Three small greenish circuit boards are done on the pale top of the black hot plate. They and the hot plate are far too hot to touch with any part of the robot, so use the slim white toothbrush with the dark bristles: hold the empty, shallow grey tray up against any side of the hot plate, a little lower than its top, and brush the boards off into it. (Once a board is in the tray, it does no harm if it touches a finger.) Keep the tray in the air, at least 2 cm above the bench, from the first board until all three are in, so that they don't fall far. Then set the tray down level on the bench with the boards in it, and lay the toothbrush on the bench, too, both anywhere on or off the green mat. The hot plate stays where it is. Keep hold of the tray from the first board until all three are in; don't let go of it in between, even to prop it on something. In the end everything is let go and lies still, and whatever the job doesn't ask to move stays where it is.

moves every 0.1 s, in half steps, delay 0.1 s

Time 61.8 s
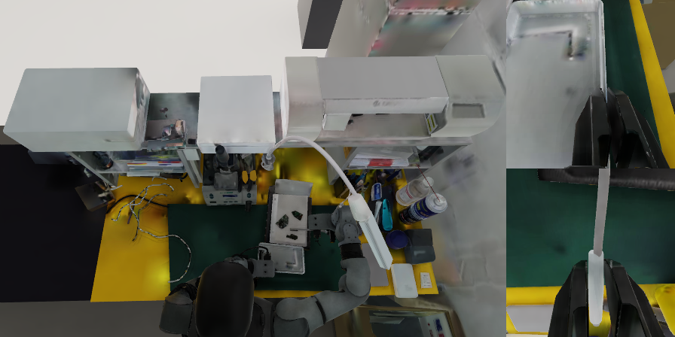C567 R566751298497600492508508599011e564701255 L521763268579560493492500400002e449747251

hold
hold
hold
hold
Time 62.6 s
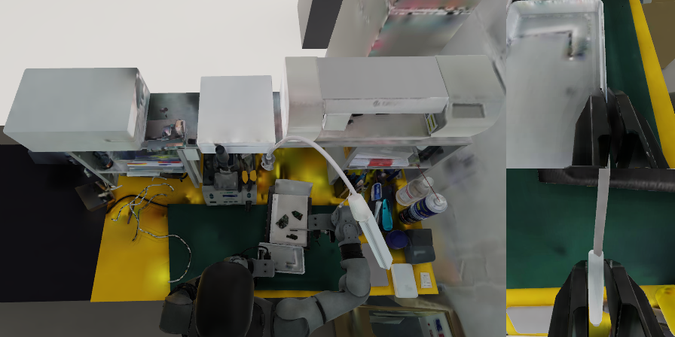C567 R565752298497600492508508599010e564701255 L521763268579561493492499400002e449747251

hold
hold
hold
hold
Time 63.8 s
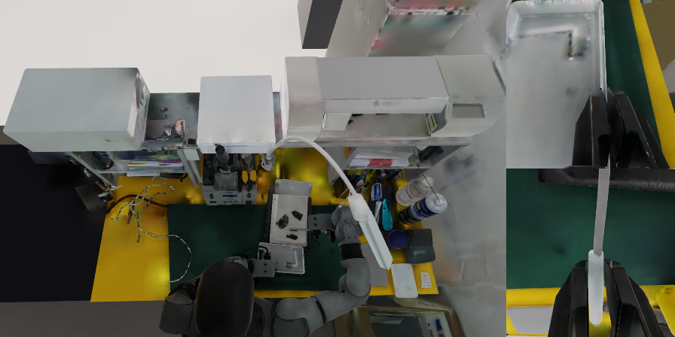C567 R565752298497600492508508599010e564701255 L521763268579561493492499400002e449747251

hold
hold
hold
hold
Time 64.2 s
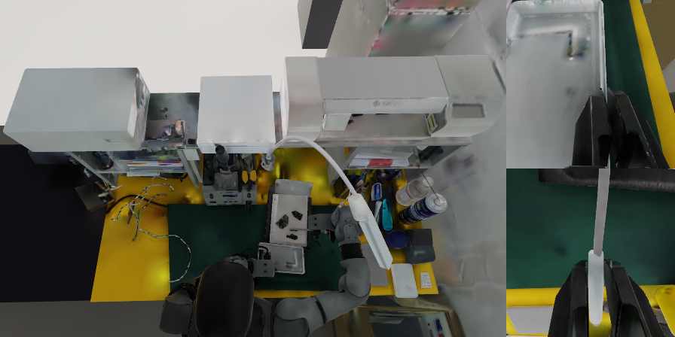C567 R565752298497600492508508599010e564701255 L521763268579561493492499400002e449747251

hold
hold
hold
hold
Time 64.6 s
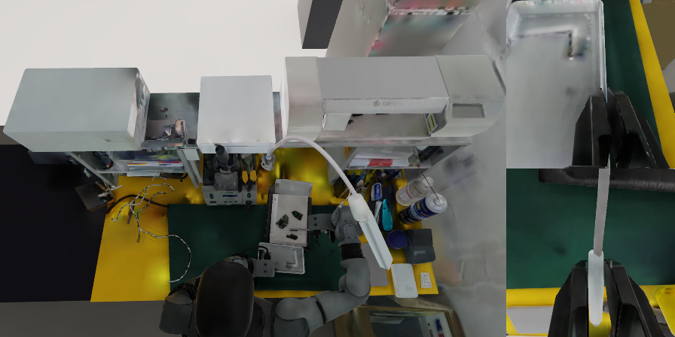C567 R565752298497600492508508599010e564701255 L521763268579561493492499400002e449747251

hold
hold
hold
hold
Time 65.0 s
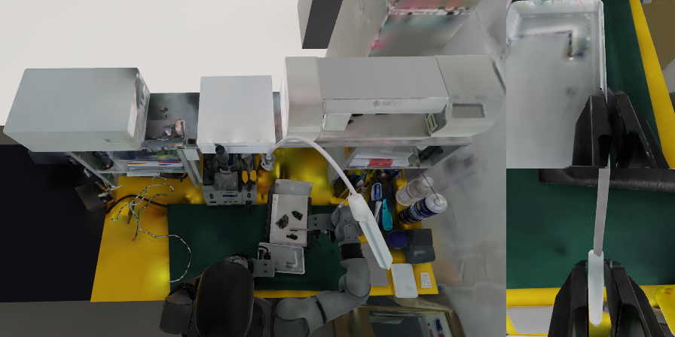C567 R565752298497600492508508599010e564701255 L521763268579561493492499400002e449747251

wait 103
R500512502499498494491
R500524502499498490491
R502522496497498490491
R501514490497500494491
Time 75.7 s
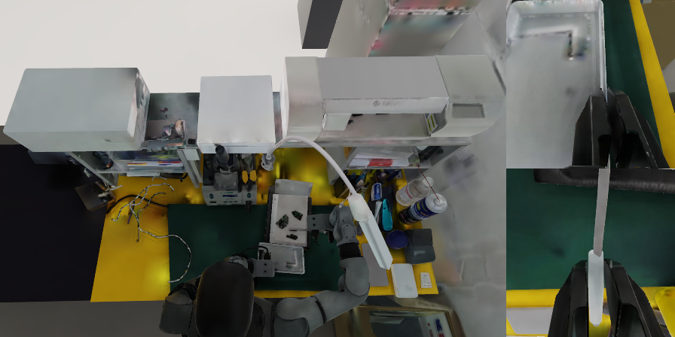C567 R565754298500600492508508599010e564701255 L521763268579561493492499400002e449747251

R499506476e507478487
R498506462496500496491e510470479
R491506451492500499491
R485508451492498501491
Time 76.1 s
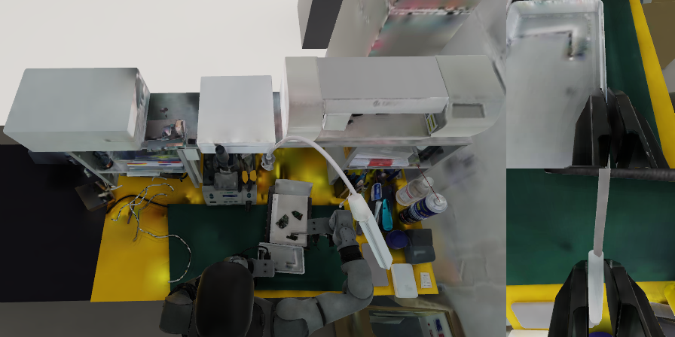C567 R566754293503600491509509599010e566697252 L521763268579561493492499400002e449747251

R487506451494500501491
R489504453
R487504455496500500491
R487502457
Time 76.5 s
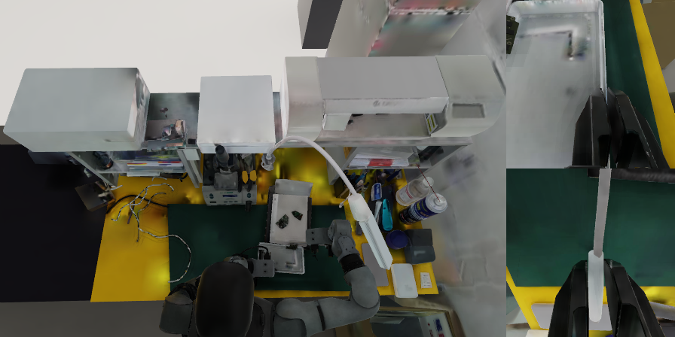C567 R565754284504599488509512599010e567693247 L521763268579561493492499400002e449747251

R489484475496500502491
R493468491
R494468539500502504491
R496476575504504502491
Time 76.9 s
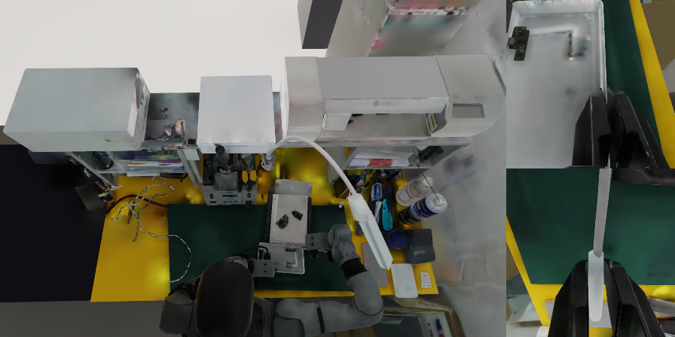C567 R563750283502599487508513599010e566692247 L521763268579561493492499400002e449747251

R496490605512510497491
R498498607517518492491
R496504593515520492491e469516566
R501504578513518493491e468506558
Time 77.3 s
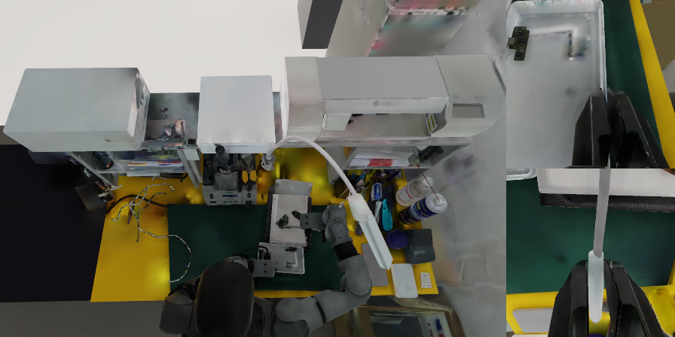C567 R559749303501600497513503599010e563698257 L521763268579561493492499400002e449747251

R502506556509514493491
R500512536504510498491
R504504522504506496491
R505500511
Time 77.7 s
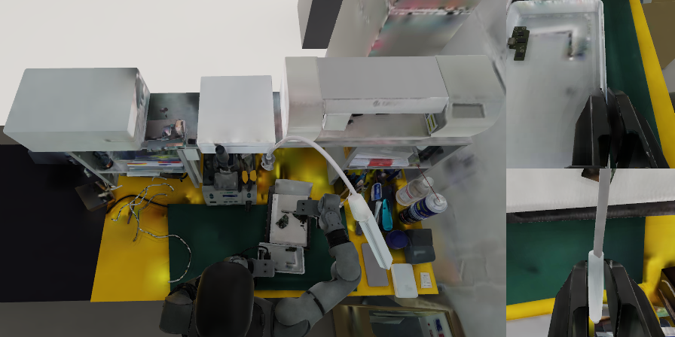C567 R558750311503600501520498598010e559699264 L521763268579561493492499400002e449747251

R502498504
hold
hold
R500498504
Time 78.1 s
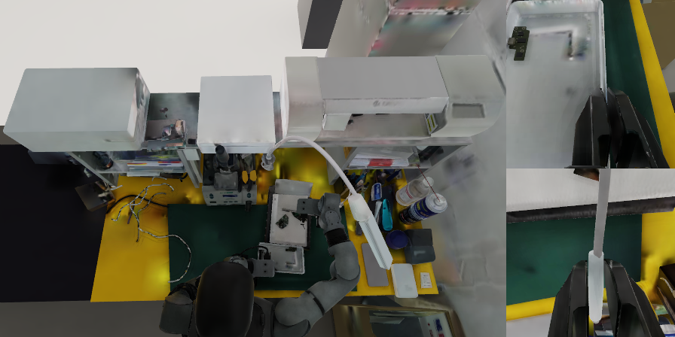C567 R559750311504600501520498598010e559699264 L521763268579561493492499400002e449747251

R500498504
hold
hold
hold
